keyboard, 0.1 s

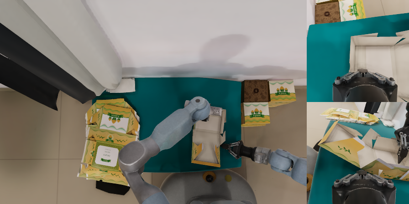R 334 1383 -25, -79 57 23, 14 -20 97, 0. L 284 1388 136, 32 95 3, -15 8 -99, 0. Camera 1400, 0 99 14, 100 0 0

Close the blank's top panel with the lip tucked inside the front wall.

R> a1 r8 w8
